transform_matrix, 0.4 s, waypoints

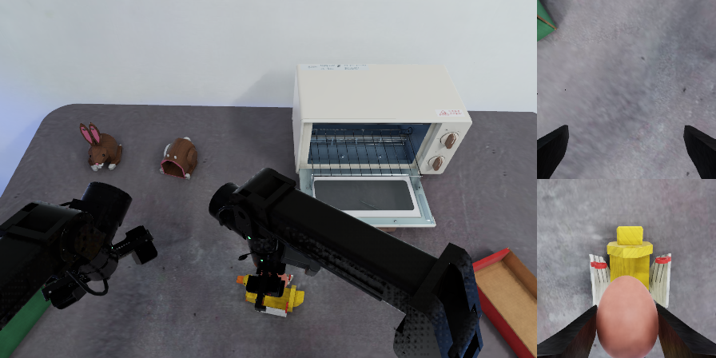R 280 -20 94, -2 -10 -99, -98 22 0, 42. L 277 261 123, 23 15 -96, 56 -83 0, 87. Camera 3 -5 739, 62 -1 -79, -1 -100 1
right matrix: -0.220 -0.975 -0.019 0.280 -0.970 0.220 -0.102 -0.020 0.104 -0.004 -0.995 0.094; gripper: 0.042
left matrix: 0.799 0.557 0.227 0.277 0.536 -0.830 0.151 0.261 0.273 0.001 -0.962 0.123; gripper: 0.087

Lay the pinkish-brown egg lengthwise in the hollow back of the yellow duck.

right matrix: -0.218 -0.975 -0.030 0.278 -0.966 0.220 -0.132 -0.022 0.135 0.000 -0.991 0.086; gripper: 0.037
left matrix: 0.799 0.557 0.226 0.277 0.536 -0.830 0.151 0.261 0.272 0.001 -0.962 0.123; gripper: 0.088
